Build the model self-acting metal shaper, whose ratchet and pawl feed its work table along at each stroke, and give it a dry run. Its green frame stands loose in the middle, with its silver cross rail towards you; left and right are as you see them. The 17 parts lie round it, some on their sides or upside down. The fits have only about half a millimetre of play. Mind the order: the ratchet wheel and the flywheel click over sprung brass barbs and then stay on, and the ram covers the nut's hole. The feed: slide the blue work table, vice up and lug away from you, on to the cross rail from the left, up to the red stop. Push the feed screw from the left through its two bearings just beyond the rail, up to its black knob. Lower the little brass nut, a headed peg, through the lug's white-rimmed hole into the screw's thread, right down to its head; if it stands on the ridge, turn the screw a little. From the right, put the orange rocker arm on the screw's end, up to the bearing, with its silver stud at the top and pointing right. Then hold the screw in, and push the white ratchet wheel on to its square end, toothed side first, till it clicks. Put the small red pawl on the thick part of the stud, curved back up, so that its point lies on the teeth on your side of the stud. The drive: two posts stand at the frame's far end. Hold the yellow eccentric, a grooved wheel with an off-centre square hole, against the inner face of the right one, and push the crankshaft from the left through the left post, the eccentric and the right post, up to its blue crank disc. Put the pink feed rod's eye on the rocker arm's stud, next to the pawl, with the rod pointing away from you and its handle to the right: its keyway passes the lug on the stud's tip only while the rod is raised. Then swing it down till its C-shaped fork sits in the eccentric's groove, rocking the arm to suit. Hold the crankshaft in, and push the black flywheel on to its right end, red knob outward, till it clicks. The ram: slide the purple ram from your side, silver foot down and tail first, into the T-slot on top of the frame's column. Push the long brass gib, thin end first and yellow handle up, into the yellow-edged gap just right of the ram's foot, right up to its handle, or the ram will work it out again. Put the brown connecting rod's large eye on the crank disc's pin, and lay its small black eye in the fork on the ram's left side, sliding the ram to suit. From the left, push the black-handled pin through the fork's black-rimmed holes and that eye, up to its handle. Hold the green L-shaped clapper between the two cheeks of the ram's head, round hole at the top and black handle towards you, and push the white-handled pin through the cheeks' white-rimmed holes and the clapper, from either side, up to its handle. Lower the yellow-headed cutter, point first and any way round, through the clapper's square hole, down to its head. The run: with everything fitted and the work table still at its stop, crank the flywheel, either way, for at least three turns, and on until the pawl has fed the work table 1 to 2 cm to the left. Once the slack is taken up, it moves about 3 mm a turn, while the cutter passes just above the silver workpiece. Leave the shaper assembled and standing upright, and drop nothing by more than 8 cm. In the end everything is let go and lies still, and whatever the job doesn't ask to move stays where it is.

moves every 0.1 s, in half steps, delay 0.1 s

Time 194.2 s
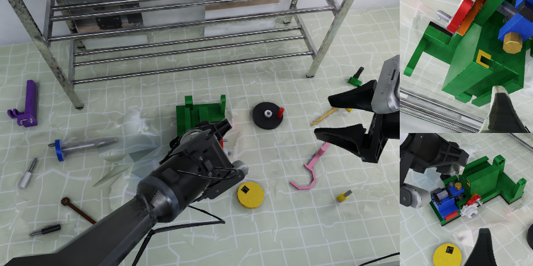C562 R551607308428558539546497589060 L496641317490583554420526445036

L422504496486420452511
L424504492486420452508
L429504491486418454510
L433506489488418454507
L437504488488418454510
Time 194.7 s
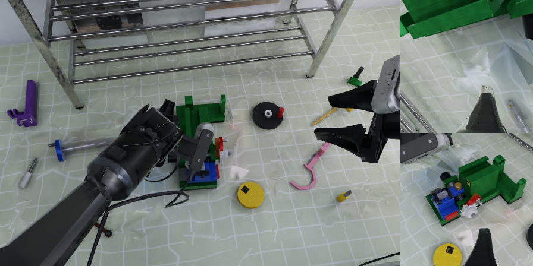C562 R551607308428558539546497589060 L479642317489590541473537411052

L439504488490418454507
L443504487488418454510
L446504485490418454507
L449504485490418454508
L451504486490418454506
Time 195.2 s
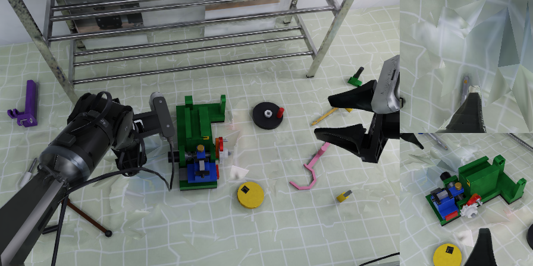C562 R551607308428558539546497589060 L464643316495595531537531412067

L453502488490418454500
L455502488490418454500
L457500488488418454500
L461500491490418454500
L461498491490418454500
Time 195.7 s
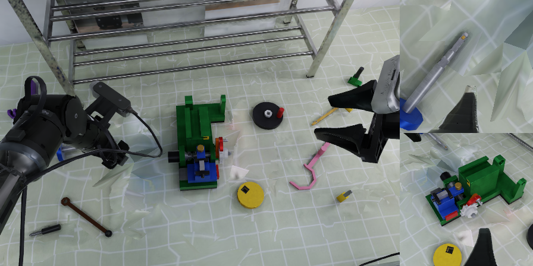C562 R551607308428558539546497589060 L452644314506597525585509448071

L463498493490418454500
L462496495490420454500
L464496497490420454500
L462496497488420454500
L462498499488420452500
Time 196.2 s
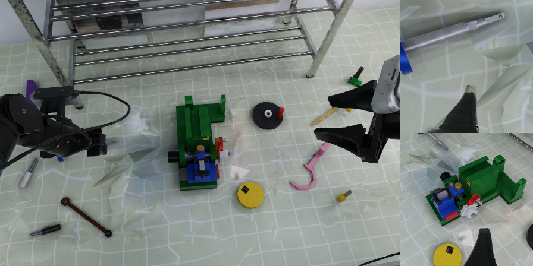C562 R551607308428558539546497589060 L442644313518595527598481504071

L462502501488420450500
L462504501488420450500
L459504503488422450500
L457502504488422450500
L455504506489424448500
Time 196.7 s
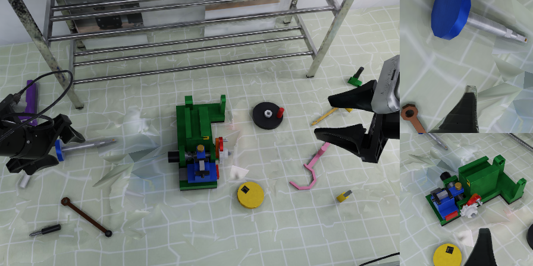C562 R551607308428558539546497589060 L431645312528590534570457557071

L453504506489424446500
L451506508489424444500
L450508510489424444500
L454520514491428446500
L457530517493434449500
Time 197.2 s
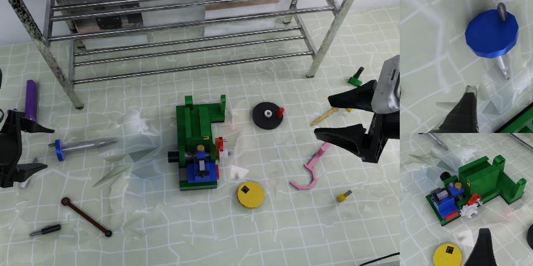C562 R551607308428558539546497589060 L420646313535582545513448584071

L479542521496454465500
L499550526501474480500
L507534521501488492500
L508516515503496496500
L507502511
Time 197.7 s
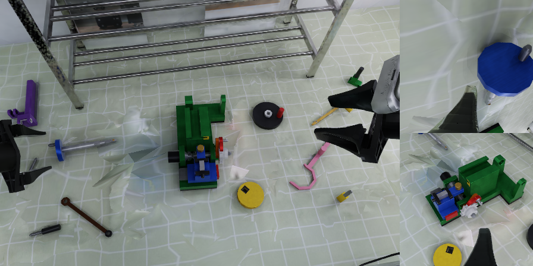C562 R551607308428558539546497589060 L416655315536578551481452586071

L507498509
L507498509
L507498509
L507498507
L503498504
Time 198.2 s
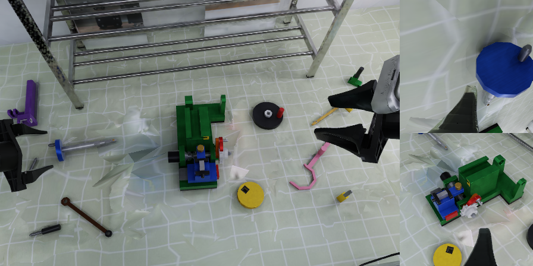C562 R551607308428558539546497589060 L416655316537577552480452585071

hold
hold
hold
L503514506
L507526511
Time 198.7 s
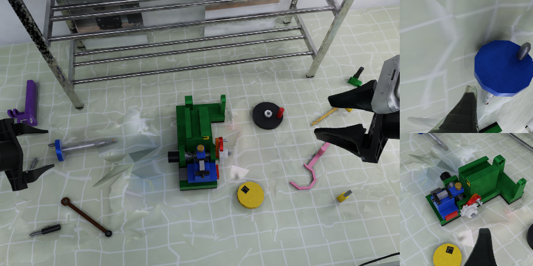C562 R551607308428558539546497589060 L417655316537577552481451585071

L508532513
L507532511
L503522504
L504518503
L506516503
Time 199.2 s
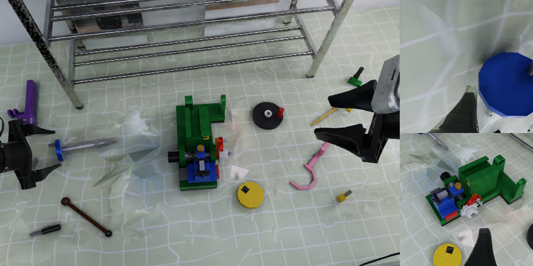C562 R551607308428558539546497589060 L418660319537577553481451585071

L505518505
L506520503
L504514501
L504512501
L504512501
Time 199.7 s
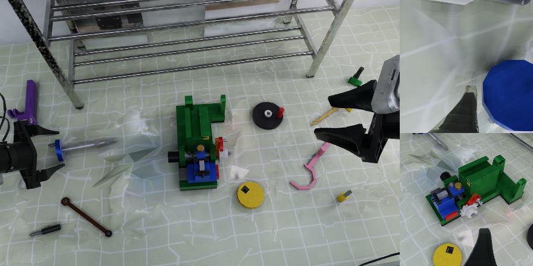C562 R551607308428558539546497589060 L419663320537577553481451585071

L502510500
L502508498
L500504498
L500504498
L500504498
L500502498
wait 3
L500502498500500500460
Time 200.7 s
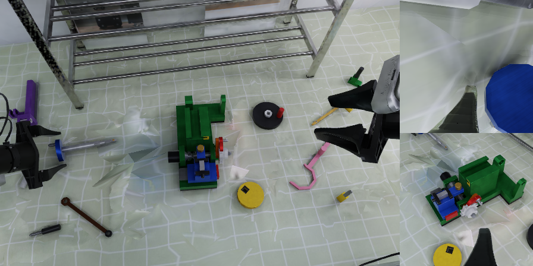C562 R551607308428558539546497589060 L419664320537577552481451585071

L500500498500500500460
L500500498500500500460
L500500500500500500460
L500500500500500500460
L500500500500500500460
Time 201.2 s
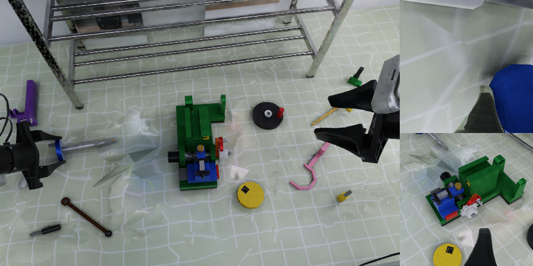C562 R551607308428558539546497589060 L419664320537577552481451585052

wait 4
R493522489497492490500 L502474500
R487546478495484479500 L504450503502502500490
R481588457493468459505 L530422502510522513490
R479620443491458442505 L558400506519542525490
R490630440497450433508 L580406504528558536490
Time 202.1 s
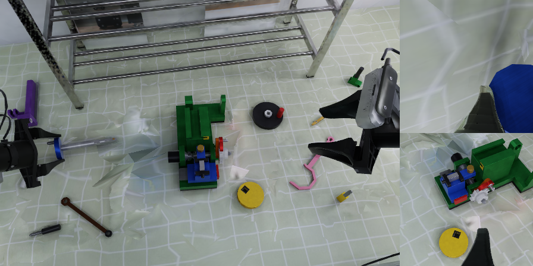C562 R548614303432567530535493593064 L421659320537577552486450585052

R500626441501448430506 L591420502533566541490
R508612451507446430507 L591436496535568543490
R514600457511444431505 L590448492535568543490
R518586468516442436506 L586452487535568543490
R519576476520440438500 L582452487537566543490
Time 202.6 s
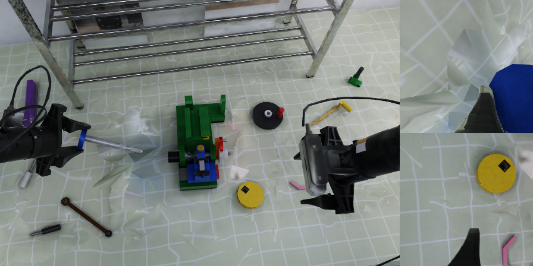C562 R548637291463592511490485598075 L440646320542576550537436567052

R516564486526438441500 L581452482539566541490
R511554493530436443500 L581452480541566542490
R504542503531436448500 L580452476543566542490
R497532510535434452500 L578452472543564542490
R486522514536432456500 L577452468545564540490
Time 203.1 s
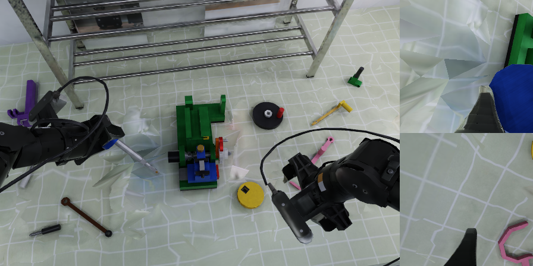C562 R551648288495598518441483579078 L458638315545575549576439522052

R478516515538430459500 L575452467545564540490
R464510515539428461500 L571454463545564538490
R454506514541428465500 L570454461547564538490
R440502512542426469500 L568454456548564536490
R430500509542426471500 L564454456550562537490
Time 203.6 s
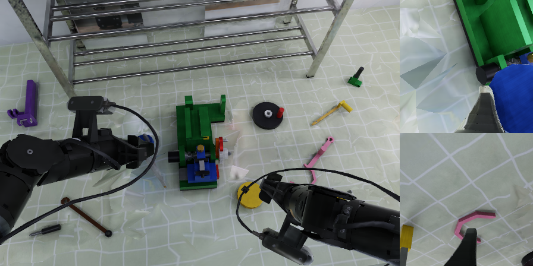C562 R545650290506590543407489536078 L474631307550572548587462468052

R424512508539430477500 L558456455548558535490
R420524508537434481500 L554460457548554533490
R444542513524454487500 L541466465539544525490
R465552518513474494500 L528472473532534518490
R484538514504488497500 L514478488521518511490
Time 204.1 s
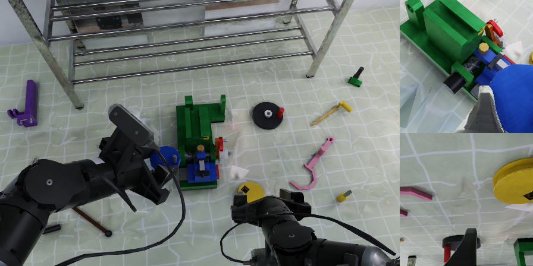C562 R532654292494578562400499492078 L487624298555569547570493429052

R491520507 L504482499513508506490
R496506503 L499484504508500501490
R497504504 L497486506
R497504504 L497486506
R497504504 L499486504
